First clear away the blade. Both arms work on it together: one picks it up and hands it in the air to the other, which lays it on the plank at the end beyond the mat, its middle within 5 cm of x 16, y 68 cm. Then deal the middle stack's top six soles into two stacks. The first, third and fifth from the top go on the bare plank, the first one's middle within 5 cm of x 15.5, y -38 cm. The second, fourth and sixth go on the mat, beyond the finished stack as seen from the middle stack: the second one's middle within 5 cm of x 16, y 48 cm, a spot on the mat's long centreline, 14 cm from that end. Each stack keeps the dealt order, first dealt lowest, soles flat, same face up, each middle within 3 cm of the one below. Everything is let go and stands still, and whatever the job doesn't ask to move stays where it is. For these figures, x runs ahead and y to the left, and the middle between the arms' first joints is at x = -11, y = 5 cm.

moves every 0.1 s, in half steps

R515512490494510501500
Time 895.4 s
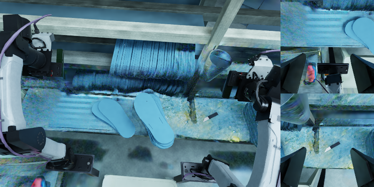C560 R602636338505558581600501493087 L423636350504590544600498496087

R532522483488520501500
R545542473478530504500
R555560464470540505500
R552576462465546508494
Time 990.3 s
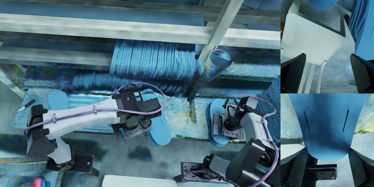C560 R610700309503599516598499482078 L505672299499599512591496541087

R498516498 L565514489503494514500
R493516495 L567520487503494514500
R493516491 L569522487503494514500
R491514489498496504490 L565524489503494514500
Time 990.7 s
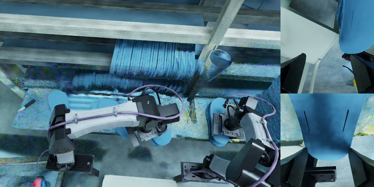C560 R610700309504599517598499482078 L519671297499599513590496543087

R491512491 L557528492503496514500
R496506496 L544530493504496516500
L534530494504496516500
L526530495504498516500
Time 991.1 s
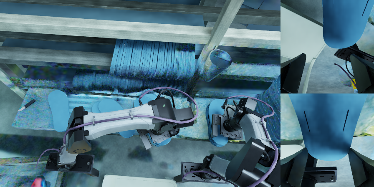C560 R609701308502599516599500484078 L529672295498599514590495544087

L520530496504498516500
L508530499504498516500
L506530499503500514500
L504530500503500514500
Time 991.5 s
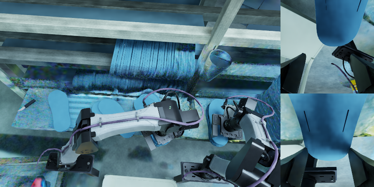C560 R609701308502599516599501484078 L532672295498599514589496545087

L510530499503500512500
L512532499503500510500
L510534497503500512500
L508532499503500512500
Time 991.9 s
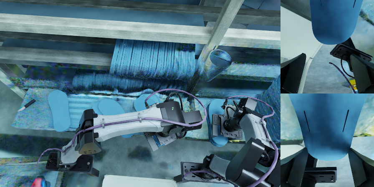C560 R609701308502599516599501484078 L535673294499599515589495545087

L504532502503500510500
L498532502503500512500
L494532503503500512500
L494532503503500512500
L494532503501500512500
L494532501501502512500
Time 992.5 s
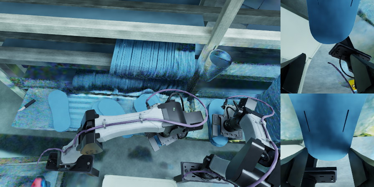C560 R609701308502599516599501484078 L536673294498599515589494545087

L494530501501502512500
L494524501501502510500
L494512499501500506500
L494502501
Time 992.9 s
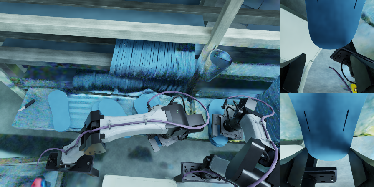C560 R609701308502599516599501484078 L535676294495599516589498545087

L496500500
hold
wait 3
R505504508502500498490 L499504506500504502500
R510510515506500495490 L499508512500506502500
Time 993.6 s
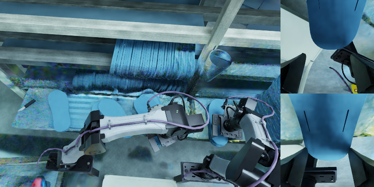C560 R610702309502599516599501484078 L535677294494599516589498545087

R505516508502500498490 L502512518500506504500
R498518496498500500490 L502516520498506504500
R498510496 L509518525
R500504500 L515512529500504498500
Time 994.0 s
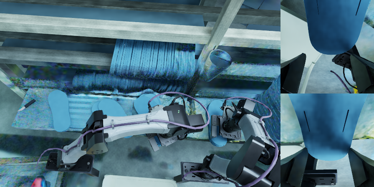C560 R609704308502599516599501484078 L535680296491598516590502544087

R500502500500500500514 L515506531501504494500
R500502500500500500509 L517502528501504490500
R500502500500500500509 L513502531501504490500
L507502531501504492500
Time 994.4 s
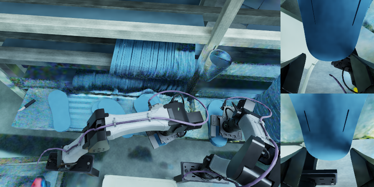C560 R609704308502599516599501484086 L535681298490598516590502544087

R488490477492500505500 L503498530501504492500
R477480458487498509500 L505492526501504492500
R472472445481498512500 L506488521501504490500
R472468445483496510500 L508482519503502490500
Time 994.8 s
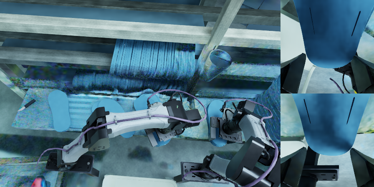C560 R607703304499599510598503483086 L533684300488598515590504544087

R485464473492496505500 L508482517503502490500
R500464496502498498500 L506480517503502490500
R509464513508498495500 L506480517503502490500
R512466519511498493500 L504480518501500490500
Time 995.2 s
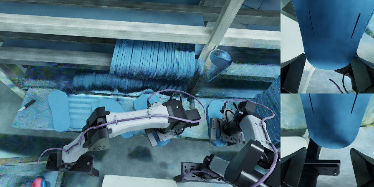C560 R607701302498600509599504483086 L533684301488598515590505544087

R512466519509500493500 L506478515501500490500
R512468517509500493500 L504478516501502490500
R514468519511500493500 L503478514501502490500
R514468519511500493500 L503478512501502490500
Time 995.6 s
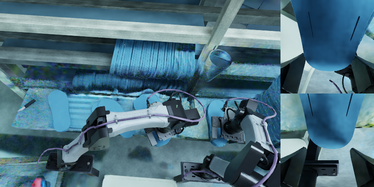C560 R608700304500599512599502483086 L533685301487598515590505544087

R514470519511500493500 L503476512501502490500
R512472517509500493500 L505474514503502490500
R510476515508500495500 L505472514503502490500
R509476513508500495500 L505472514503502490500
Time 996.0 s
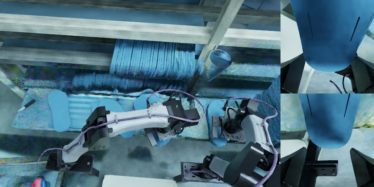C560 R608699305500599513599502483086 L532685301487598515590505544087

R509476513508500495500 L505474512503500490500
R507476511508500495500 L507476509503500490500
R507476511508500495500 L506482503501502492500
R505480510506500495500 L506494499
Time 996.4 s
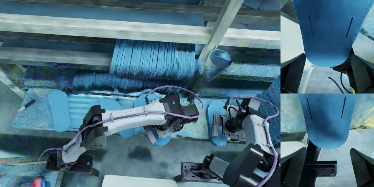C560 R609697307502599516599500483086 L533681303491598516590501544087

R502488502 L504502500
R498498496 L504506500
R497500494 L502506498
R498500496 L502506498
